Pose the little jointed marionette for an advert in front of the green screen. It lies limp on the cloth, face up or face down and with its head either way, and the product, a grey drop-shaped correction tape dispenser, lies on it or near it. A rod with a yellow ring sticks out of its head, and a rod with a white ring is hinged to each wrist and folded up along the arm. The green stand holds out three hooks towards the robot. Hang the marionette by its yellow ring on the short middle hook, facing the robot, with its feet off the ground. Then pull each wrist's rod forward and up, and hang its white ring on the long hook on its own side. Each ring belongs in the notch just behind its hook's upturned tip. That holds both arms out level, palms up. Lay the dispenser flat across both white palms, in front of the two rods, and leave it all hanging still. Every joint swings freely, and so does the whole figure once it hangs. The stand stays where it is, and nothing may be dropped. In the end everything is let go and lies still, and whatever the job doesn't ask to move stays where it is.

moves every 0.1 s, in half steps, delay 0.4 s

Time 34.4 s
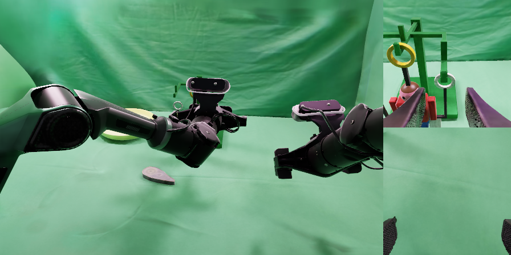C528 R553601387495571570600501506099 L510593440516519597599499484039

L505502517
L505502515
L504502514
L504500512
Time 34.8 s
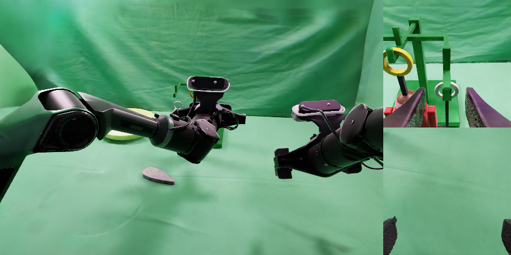C528 R553601387495571570600501506099 L510594444516519597599499484039

L503498508
L503498504
hold
hold
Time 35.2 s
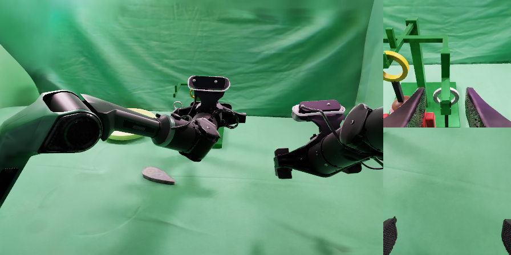C528 R553601387495571570600501506099 L510594447516519597599499484039

L500498500500500498495
L500498500500500498495
L500498500500500498492
L500498500500500500492
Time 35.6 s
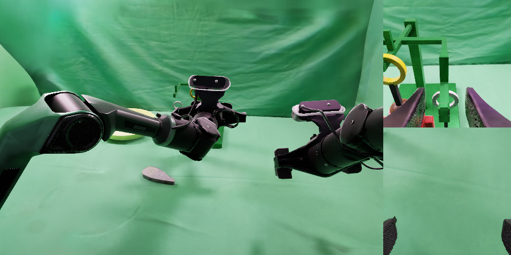C528 R553601387495571570600501506099 L511594447516519597599499484039

L500498500500500500492
L500498500500500500492
L500500500500500500492
L500500500500500500492
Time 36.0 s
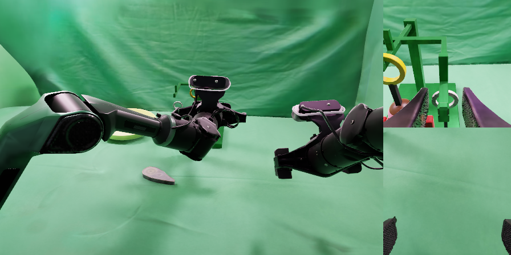C528 R553601387495571570600501506099 L511594447516519597599499484031

L500500500500500500495
L500500500500500500495
L500500500500500500506
hold
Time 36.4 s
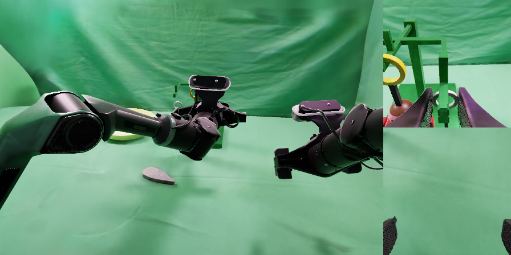C528 R553601387495571570600501506099 L511594447516519597599499484024

hold
hold
L497496494494500501500
L496494486486500502500
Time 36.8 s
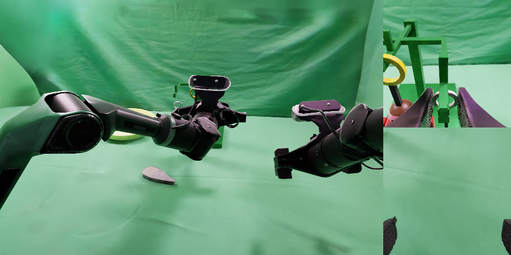C528 R553601387495571570600501506099 L511594447516519597599499484024

L495494479482500503500
L494492473480500501500
L492488465488498500500
L493486457498500498500
L492482449512500498500
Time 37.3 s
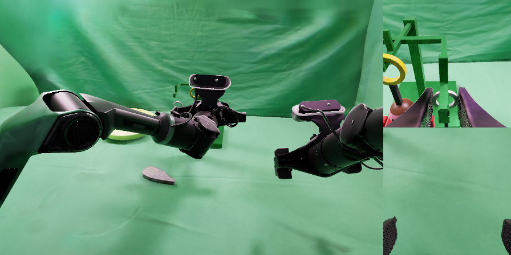C528 R553601387495571570600501506099 L510594447516522596599500484024

L487478445524498496500
L488468451527498494500
L489460455529498493500
L489450469519498495500
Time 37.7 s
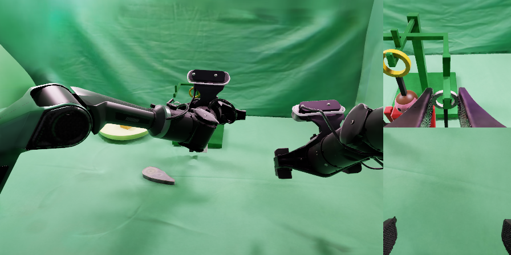C528 R553601387495571570600501506099 L510593442516528595599499484024

L490444477512498496500
L492452489506498497500
L493460493
L496478501
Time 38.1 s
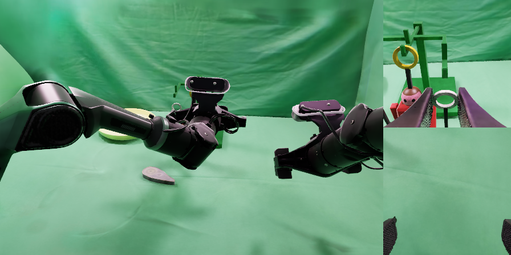C528 R553601387495571570600501506099 L509590436516517597599500483024

L497488507
L497492505
L498496502
hold
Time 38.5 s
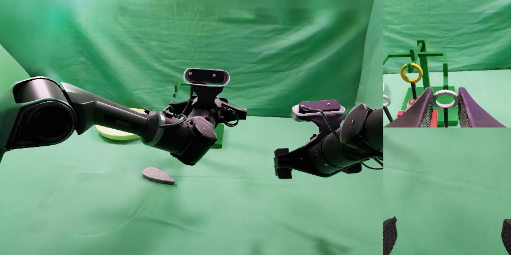C528 R553601387495571570600501506099 L508584434517512598599500483024

hold
hold
hold
L498502502
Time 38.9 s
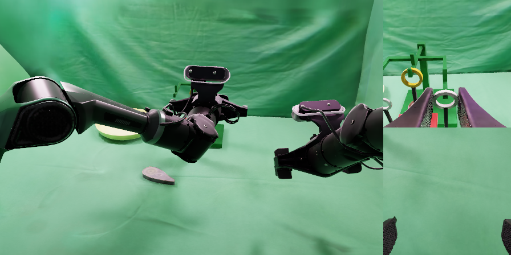C528 R553601387495571570600501506099 L508582434517512598599500483024

L501504506
L502504510
L502504512
L502504512
L502504514
L502504514
L502504514
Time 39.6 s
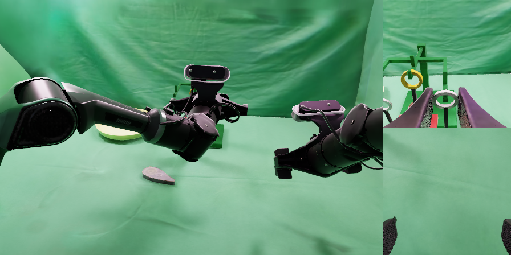C528 R553601387495571570600501506099 L509582435516511598599499484024

L502504510
L501504506
L500504502
L500504502
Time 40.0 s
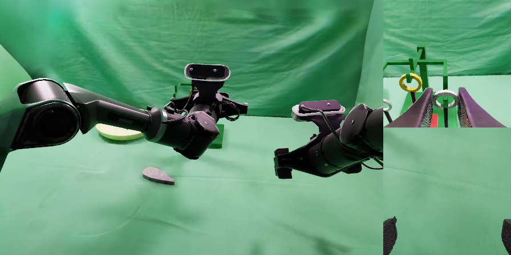C528 R553601387495571570600501506099 L509582437516511598599499484024

hold
hold
hold
hold
hold
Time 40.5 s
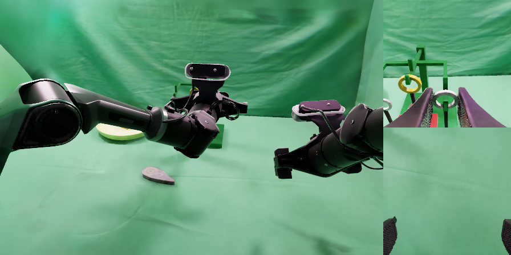C528 R553601387495571570600501506099 L509582438516512598599499484024

L500502502
L501506504
L501510504496500501500
L500512502494500501500
L500508502
L500506500
hold
